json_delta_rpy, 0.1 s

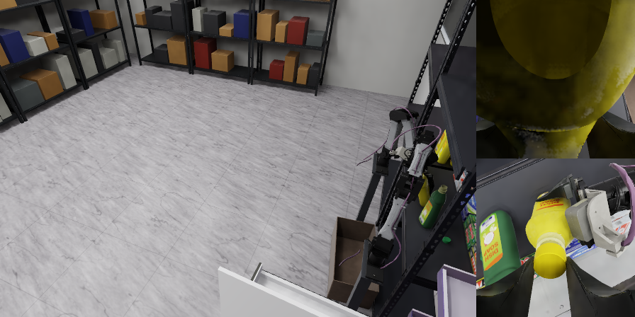R 123 39 259, 7 38 -92, 25 89 39, 32. L 203 73 94, 11 -94 -32, -91 4 -42, 55. Camera -277 -1420 1267, -31 73 -61, 92 39 0

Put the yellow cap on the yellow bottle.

{"right": {"position": {"x": 0.7, "y": 0.2, "z": -1.7}, "rotation": {"roll": -0.1, "pitch": -0.1, "yaw": 0.1}, "grip": 0.00}, "left": {"grip": 0.17}}
